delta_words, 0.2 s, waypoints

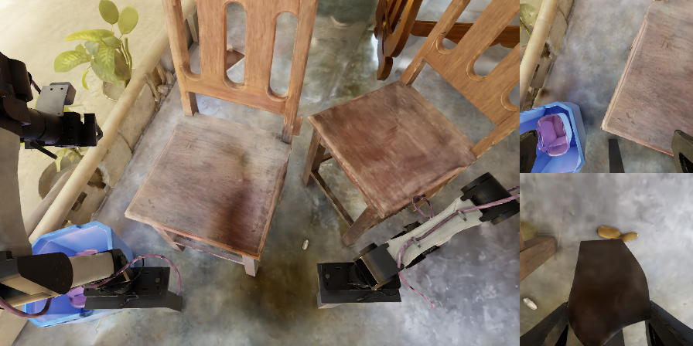R 483 1062 254, 13 99 7, 48 -1 -88, 48. L -408 552 395, -2 88 48, 100 0 5, 90. Camera 1367, 0 88 47, 100 0 0

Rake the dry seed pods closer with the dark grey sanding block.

R right 11 up 63 away 9 tipaway 2 tipright 7 close 43 L right 0
